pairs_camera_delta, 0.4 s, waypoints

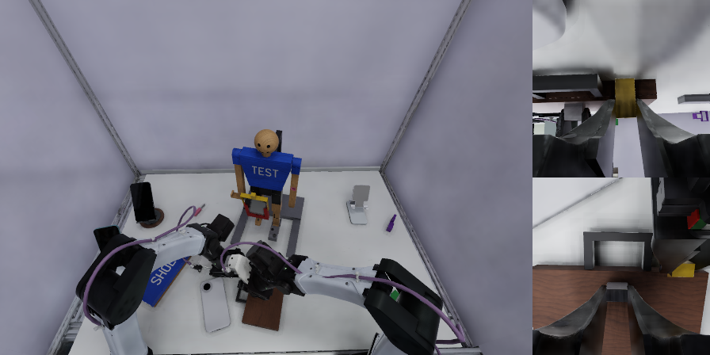R -40 350 764, -59 47 66, 20 -71 68, 20. L -66 315 813, 42 68 60, 18 -71 68, 18. Camera 836, 0 -69 -72

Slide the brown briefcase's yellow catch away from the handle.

R: position x=+0 y=-1 z=+0 rotation rx=+0.2 ry=+0.2 rz=+0.1 grip=-6 | L: position x=+5 y=-14 z=+12 rotation rx=+0.0 ry=+0.1 rz=+0.2 grip=-18
